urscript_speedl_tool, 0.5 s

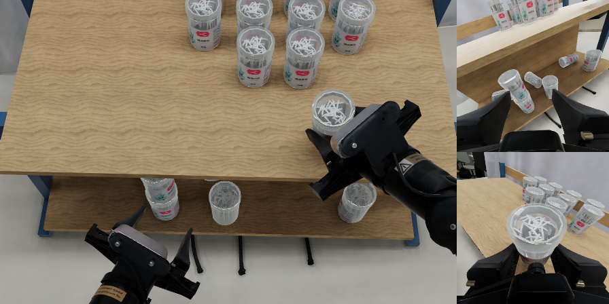R 135 651 373, -49 44 75, 77 -18 61, 47. L -92 772 277, 33 36 87, 87 24 -43, 64. Camera 989, 0 89 46, 100 0 0

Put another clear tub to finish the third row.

speedl(in_tool([-0.012, 0.107, 0.025, 0.03, -0.08, 0.22]), a=5) # right
rq_move(247) # right
speedl(in_tool([-0.040, -0.018, 0.045, 0.41, -0.07, -0.43]), a=5) # left
rq_move(89) # left
